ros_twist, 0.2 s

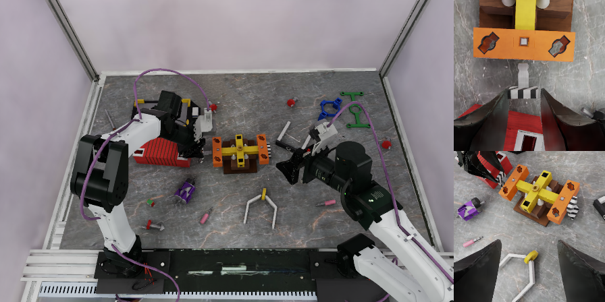R 232 -133 213, 70 64 -32, 57 -77 -28, 60. L 349 120 69, 8 -70 -71, -99 -12 0, 31. Camera -172 6 956, 50 3 -86, 1 -100 -3

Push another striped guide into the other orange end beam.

right_twist: {linear: {x: 0.000, y: 0.000, z: 0.000}, angular: {x: 0.00, y: 0.00, z: 0.00}}
right_gripper: {position: 0.060}
left_twist: {linear: {x: 0.002, y: -0.022, z: 0.000}, angular: {x: 0.00, y: -0.01, z: -0.07}}
left_gripper: {position: 0.018}
